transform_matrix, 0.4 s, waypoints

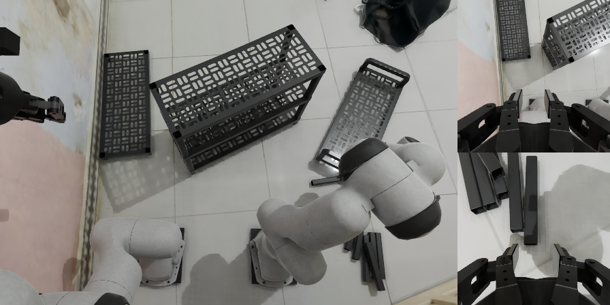R 160 -582 53, -45 21 -87, 40 91 1, 45. L 180 279 747, 28 0 -96, 1 -100 0, 30. Camera -50 -39 1190, 35 0 -94, 1 -100 1
right matrix: -0.796 0.404 -0.450 0.160 0.347 0.915 0.207 -0.582 0.495 0.009 -0.869 0.053; gripper: 0.045
left matrix: 0.960 0.006 0.280 0.180 0.005 -1.000 0.003 0.279 0.280 -0.001 -0.960 0.747; gripper: 0.030

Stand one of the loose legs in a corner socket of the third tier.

right matrix: -0.793 0.402 -0.458 0.144 0.348 0.916 0.202 -0.580 0.501 0.001 -0.866 0.026
left matrix: 0.960 0.006 0.280 0.180 0.005 -1.000 0.005 0.279 0.280 -0.003 -0.960 0.747
